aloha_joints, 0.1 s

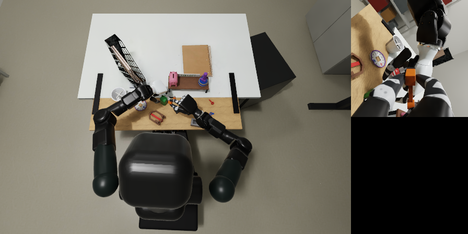R joints -41 -36 55 -9 -24 3 -16, 429 2 205, 33 92 -21, 52 1 85, 13, tips 6 57 209, 13 87 202, -3 55 138, -25 64 135, -47 75 136. L joints -66 28 -58 17 39 -9 -38, 518 52 87, -12 -23 -96, 79 -61 5, 59, tips 5 35 182, 15 144 186, 25 88 133, 47 96 126, 69 107 120. Camera 31 -35 1120, 32 0 -95, 4 -100 1
[-1.152, 0.490, -1.019, 0.298, 0.677, -0.151, -0.655, 0.62, 0.005, 0.035, 0.182, 0.015, 0.144, 0.186, 0.025, 0.088, 0.133, 0.047, 0.096, 0.126, 0.069, 0.107, 0.120, -0.721, -0.628, 0.960, -0.151, -0.415, 0.059, -0.280, 0.13, 0.006, 0.057, 0.209, 0.013, 0.087, 0.202, -0.003, 0.055, 0.138, -0.025, 0.064, 0.135, -0.047, 0.075, 0.136]

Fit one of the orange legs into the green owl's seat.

[-1.144, 0.485, -1.027, 0.304, 0.685, -0.144, -0.651, 0.69, 0.005, 0.036, 0.183, 0.015, 0.143, 0.186, 0.025, 0.088, 0.133, 0.047, 0.096, 0.126, 0.069, 0.107, 0.120, -0.721, -0.628, 0.960, -0.151, -0.415, 0.059, -0.280, 0.00, 0.006, 0.057, 0.209, 0.013, 0.087, 0.202, -0.003, 0.055, 0.138, -0.025, 0.064, 0.135, -0.047, 0.075, 0.135]
